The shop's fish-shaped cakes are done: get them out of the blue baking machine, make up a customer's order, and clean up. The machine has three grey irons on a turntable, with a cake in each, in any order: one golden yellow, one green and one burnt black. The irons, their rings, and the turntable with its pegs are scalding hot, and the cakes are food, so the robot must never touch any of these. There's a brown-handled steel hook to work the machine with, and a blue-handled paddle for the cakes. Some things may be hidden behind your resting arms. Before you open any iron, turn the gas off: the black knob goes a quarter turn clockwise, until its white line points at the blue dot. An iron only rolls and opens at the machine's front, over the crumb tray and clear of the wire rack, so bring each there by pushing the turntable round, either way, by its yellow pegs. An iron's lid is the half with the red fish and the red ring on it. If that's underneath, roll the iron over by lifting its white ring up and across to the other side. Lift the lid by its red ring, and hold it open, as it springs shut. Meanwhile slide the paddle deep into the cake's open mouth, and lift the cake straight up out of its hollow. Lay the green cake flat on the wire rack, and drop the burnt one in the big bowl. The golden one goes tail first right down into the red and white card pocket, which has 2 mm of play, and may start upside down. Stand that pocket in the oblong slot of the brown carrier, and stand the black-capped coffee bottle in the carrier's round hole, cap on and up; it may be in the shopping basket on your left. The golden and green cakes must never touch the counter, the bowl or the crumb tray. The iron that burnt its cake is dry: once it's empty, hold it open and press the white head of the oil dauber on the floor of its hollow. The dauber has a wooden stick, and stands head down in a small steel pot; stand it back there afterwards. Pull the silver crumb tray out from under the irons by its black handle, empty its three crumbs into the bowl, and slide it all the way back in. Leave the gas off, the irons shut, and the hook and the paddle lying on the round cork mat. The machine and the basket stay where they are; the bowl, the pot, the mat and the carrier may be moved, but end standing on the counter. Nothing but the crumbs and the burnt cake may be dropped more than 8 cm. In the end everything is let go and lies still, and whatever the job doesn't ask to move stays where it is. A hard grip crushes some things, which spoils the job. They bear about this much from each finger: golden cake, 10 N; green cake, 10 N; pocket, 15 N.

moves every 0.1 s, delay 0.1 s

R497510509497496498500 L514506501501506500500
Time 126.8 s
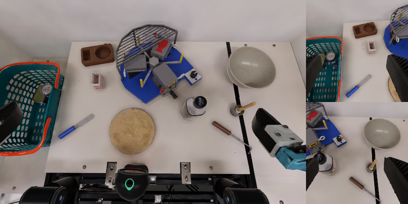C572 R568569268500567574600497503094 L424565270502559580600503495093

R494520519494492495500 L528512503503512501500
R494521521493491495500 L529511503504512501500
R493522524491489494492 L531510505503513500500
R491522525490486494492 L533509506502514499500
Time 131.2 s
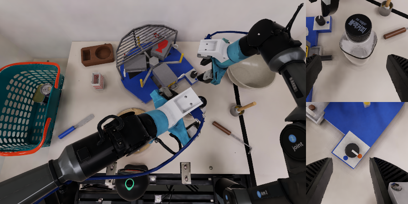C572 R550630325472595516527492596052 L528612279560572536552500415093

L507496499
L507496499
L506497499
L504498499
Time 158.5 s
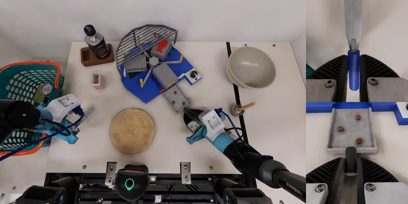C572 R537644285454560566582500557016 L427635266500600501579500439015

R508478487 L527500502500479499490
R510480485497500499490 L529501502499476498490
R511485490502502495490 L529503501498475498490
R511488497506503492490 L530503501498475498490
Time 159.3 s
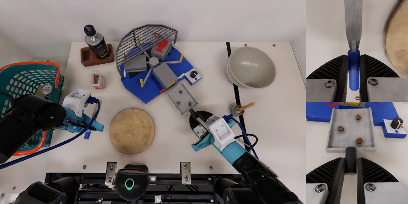C572 R541632281460556573582485556016 L445634268501600502598499482015

R523473503511509486490 L531503501498475498490
R526469502508511489490 L530503500498476498490
R521476500503509494490 L522504499498482498490
R519473501501510497490 L521504499499484498490
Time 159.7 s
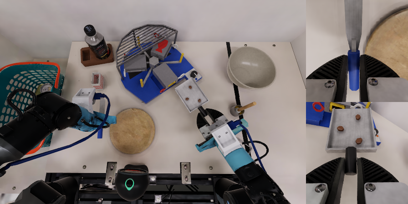C572 R548624281474551582582466546016 L454634268502600502600498508015

R520468502499511499490 L521504500499484499490
R521465502498513500490 L522503501498484499490
R523463501494514503490 L525503502499481498490
R525463501490515506490 L527503501499479498490
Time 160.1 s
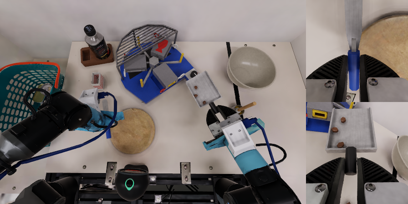C572 R554614282485551584586464537016 L460634269502600502597497525015

R518474500492511504490 L520504500499484499490
R516475499490510509490 L522504500498483499490
R519475499488511512490 L525504501498481499490
R521467500488510514490 L530503501498477498490
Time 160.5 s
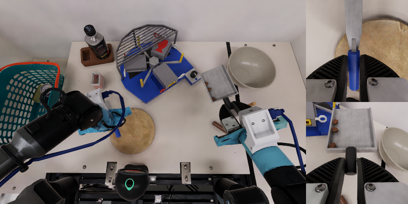C572 R561604282493558581592473527016 L468634269503600503590496543015

R518466500489508515490 L531503501498475498490
R520486507494509513490 L528504500498477499490
R524504514498512511490 L526504499498479499490
R524514517500513508490 L521504498498482500490
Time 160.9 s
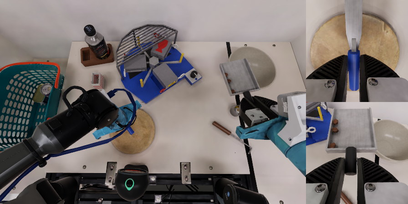C572 R569595283495563577598489516016 L477634270504600504577494564015

R526519519500514505490 L519504498498483500490
R528522522501515502490 L519504498498483500490
R528523522501515501490 L518505499498484500490
R528524522502514501490 L519505499498484500490
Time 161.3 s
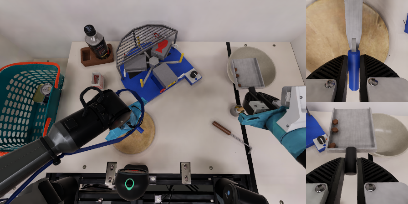C572 R578602289504563578600494500016 L485634271505600504563494578015

R529524522503514501490 L519505499498484500490
R527523522503514501490 L518504499498484500490
R527522523503514503490 L511504499498489501490
R527522523502513504490 L505505499498494501490
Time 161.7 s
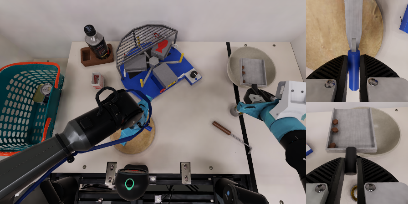C572 R587611296516562577599495484016 L491634271505600505548493587015

R525521521502511505490 L500505498
R518515515502508504490 L499505498
R513505510495506507490 L499505498
R509497507488504510490 L499505498
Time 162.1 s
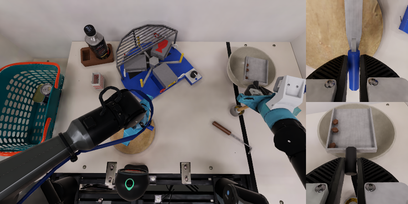C572 R594618301521563575597498474016 L492634271505600504545494589015

R506494506481503510490 L499504499
R504495504477501508490 L500503499
R504500502474501506490 L500502499
R502503502474500505490
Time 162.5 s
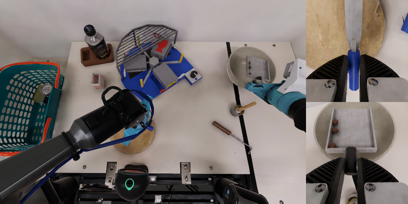C572 R596616304517577562596503471016 L492635271504600504545495589015

R502505503475501506490
R502505503477501506490
R502505501482501505490
R501505501484500505490
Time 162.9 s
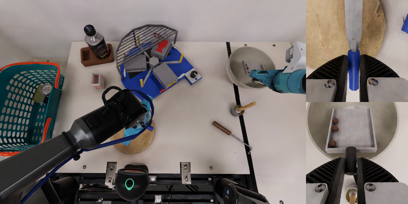C572 R597616307511590541596502471016 L492635271504600504545495589015

R501505501485500505490
R502505502485500505490
R501504501487500504490
R499503499491500503490
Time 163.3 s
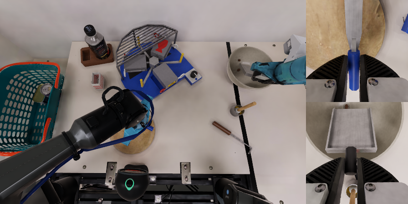C572 R598618309507596528596502471016 L492635271504600504545495589015

R499502497494500502490
R499501496496500501490
R499501496
R499501496
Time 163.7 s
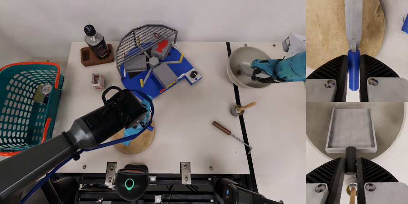C572 R598618309505597524596502471016 L492635271504600504545495589015

R499501496
R500501497
hold
hold
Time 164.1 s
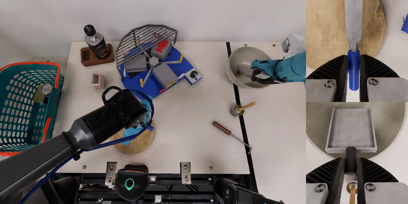C572 R597618308505597522596502471016 L492635271504600504545495589015

hold
hold
R499498496507501498490 L500515499499501502490
R498496493513501496490 L500530497497501504490
R498494491518501494490 L500531497498500503490
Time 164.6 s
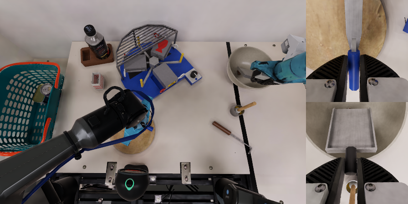C572 R597619307505597523596502471016 L491637270502600502546497589015

R498491494521501493490 L502525499
R499491496522501492490 L503512501
R500492497522501492490 L503504502
R500494498523500492490 L503502502
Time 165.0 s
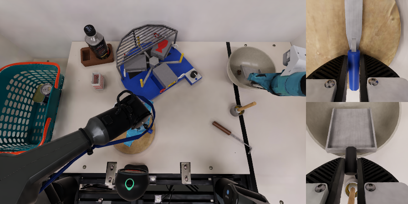C572 R596618303512590542595501470016 L491644269499600500545500589015

R500495499523500492490 L503502502
R491483498518494492490 L503502502501501499520
R481471496513489491490 L503502502501501499520
R478467496509487491490 L502502501501500499515
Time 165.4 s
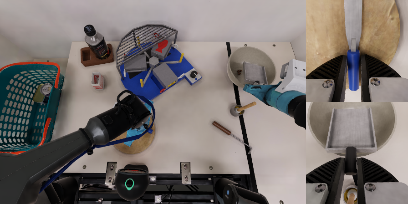C572 R594617301517580558596499473016 L491644269500600500545500589025

R476481495508486490490
R476499492507486487490
R474510490508484485490 L499491500
R474510492510484484490 L499480500501500499500
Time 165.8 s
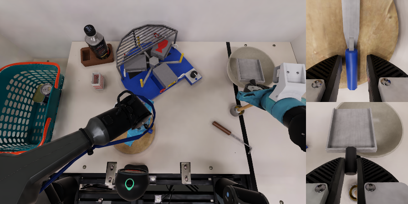C572 R586613299516574566599489489016 L492644270501600501545499589033

R472507494512483486490 L499467500502500497500
R471506495512482489490 L500455500505500494500
R468507494512480492490 L500463500504501495500
R465509492511479494490 L500477500502501497500
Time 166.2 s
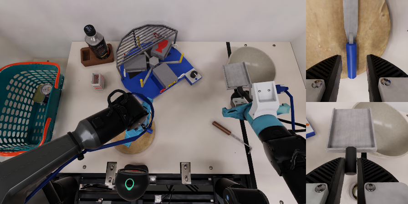C572 R578618295514566574596473505016 L492637270504600504545494589033

R461511491511477495490 L499488499
R459512490510477495490 L499491499
R458513489509477497490 L499491499
R459513488508478500490 L499491500
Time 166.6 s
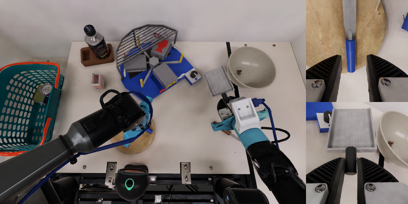C572 R567624292498560580590466527016 L492635270506600505545493589033

R469507491507485502490 L499492500
R467510490502484506490 L499495500
R465514488498483510490 L499498500
R462517486494481514490
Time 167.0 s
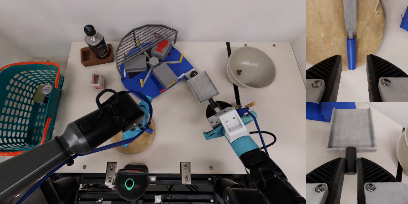C572 R557628289482556581584466542016 L492633270506600505546493589033

R462517485492481515490
R472511488494487512490
R477511492493490511490
R482511496492492510490
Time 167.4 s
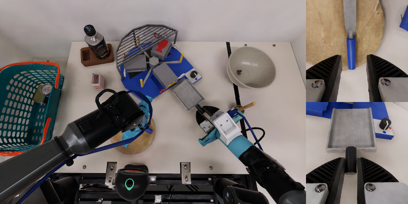C572 R547634285461558571578480559016 L492633270506600505546493589033

R484511499491493509490
R488506500494495507490
R491505501495496506490
R493505501496498505490
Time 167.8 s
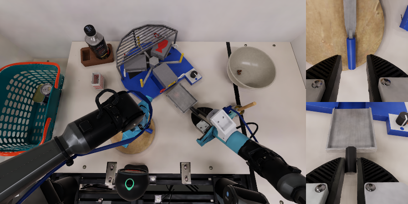C572 R543638284453562563575490566016 L492633270506600505546493589033

R494505502496498505490
R494505502496499505490
R494505502496498505490
R494505503497498504490
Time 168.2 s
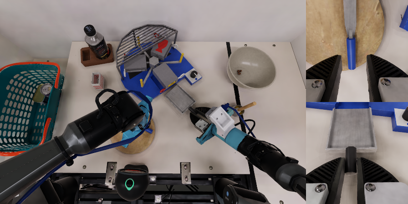C572 R542641285450564559574496567016 L492633270506600505546493589033

R494503502498499504490
R495500500499499503490
R495497500500500503490
R495496500500500503490
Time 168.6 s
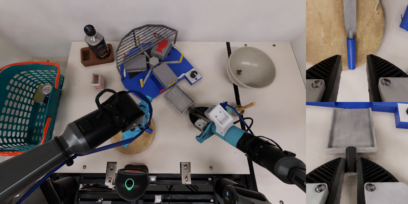C572 R542642285449565556573498568016 L492633270506600505546493589033

R495497500500500503490
R496497500
R496497500
R497498500
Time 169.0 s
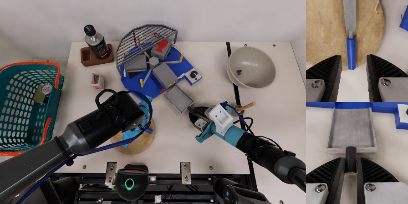C572 R541642286448565556573499568016 L492633270506600505546493589033

R498499500
hold
hold
hold
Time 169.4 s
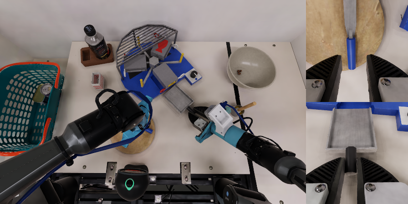C572 R541642286447564556573500568016 L492633270506600505546493589033

hold
R499502502
R498503504
R498502505
R498501507
R498502508501499499490
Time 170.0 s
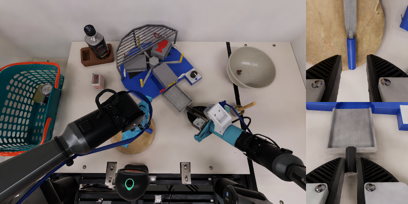C572 R540642286447564556574502568016 L492633270506600505546493589033

R498503508
R498503509501498499490
R499502506
R500500504
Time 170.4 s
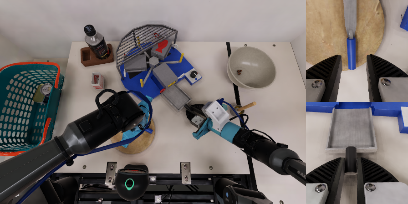C572 R539643289446564556573502568016 L492633270506600505546493589033

R500502502
R501505501
R501506501
R504504502
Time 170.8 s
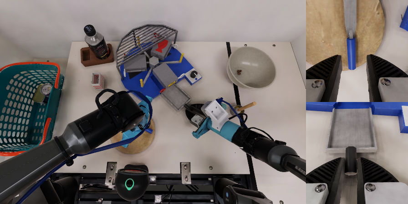C572 R538644289446563555572502569016 L492633270506600505546493589033

R507503502
R508502502
R504502501500502499490
R500502499500504499490
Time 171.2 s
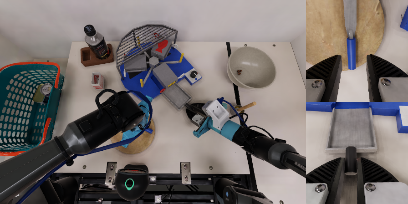C572 R540645290446563556573502569016 L492633270506600505546493589033

R497503497500506499490
R496503497500508499490
R498502496500508498490
R498502498500506498490
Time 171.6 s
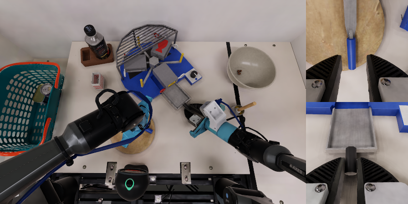C572 R537645290448562559577503564016 L492633270506600505546493589033

R498502499500505498490
R498502500500504498490
R499502502500504498490
R498502503500503498490
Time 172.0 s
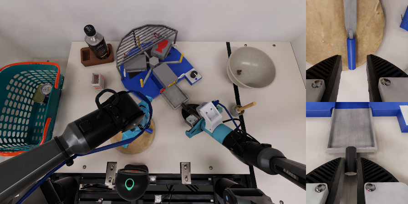C572 R535645290451562562580502560016 L492633270506600505546493589033

R498502502
R498502503
R498501505
R498501506
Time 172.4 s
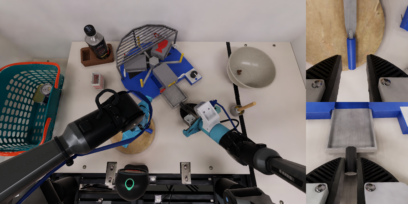C572 R534645291453562563581502559016 L492633270506600505546493589033

R497501506
R496501506
R497501506
R497501506
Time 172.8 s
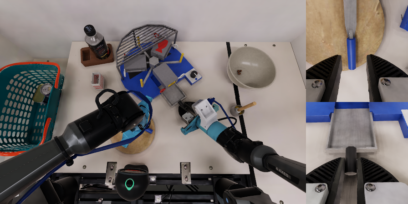C572 R532645293453562563581501558016 L492633270506600505546493589033

R497501507
R497501506
R497501506
R497501507500500499490
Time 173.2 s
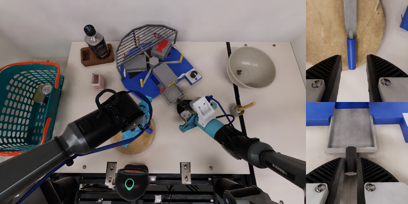C572 R531645295453562563581501558016 L492633270506600505546493589033

R497501507
R497501507
R497501507
R497501506
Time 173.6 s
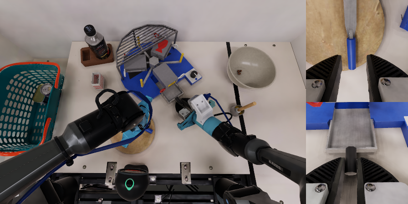C572 R529645297453562563581502558016 L492633270506600505546493589033

R497501507
R497501507
R497501507
R497501507
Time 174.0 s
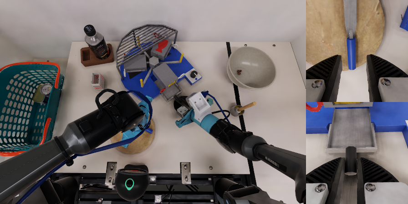C572 R528645299453562563581501558016 L492633270506600505546493589033

R497501507
R497501506
R497501506
R497501507
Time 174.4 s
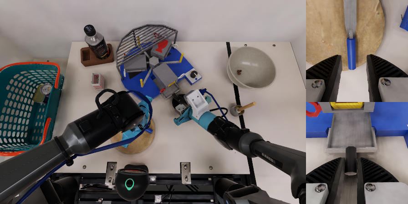C572 R527645301453562564581501558016 L492633270506600505546493589033

R497501507
R497501507
R497501507
R498501506
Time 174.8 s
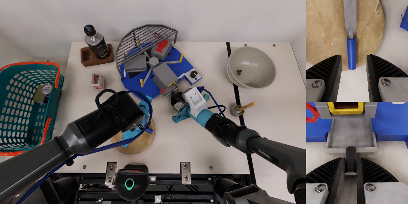C572 R525645303453562563581501559016 L492633270506600505546493589033

R497501506
R497501507
R497501507
R500500500500500500490
